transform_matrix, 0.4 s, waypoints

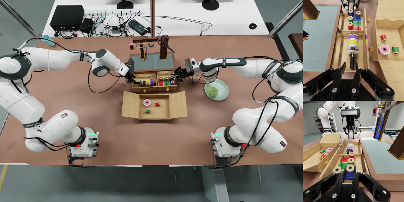R 478 -152 76, -7 90 -43, 100 7 -2, 27. L 442 158 101, 3 -45 -89, -100 -7 0, 38. Camera -110 8 1027, 37 1 -93, 0 -100 -1
right matrix: -0.013 0.998 -0.067 0.478 0.432 0.066 0.900 -0.152 0.902 -0.017 -0.432 0.076; gripper: 0.027
left matrix: 0.065 -0.997 0.032 0.442 -0.890 -0.073 -0.450 0.158 0.451 0.001 -0.892 0.101; gripper: 0.038

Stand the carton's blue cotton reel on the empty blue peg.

right matrix: -0.026 0.997 -0.066 0.479 0.447 0.071 0.892 -0.151 0.894 -0.007 -0.447 0.069; gripper: 0.042
left matrix: 0.063 -0.998 0.030 0.443 -0.888 -0.070 -0.455 0.158 0.456 0.002 -0.890 0.101
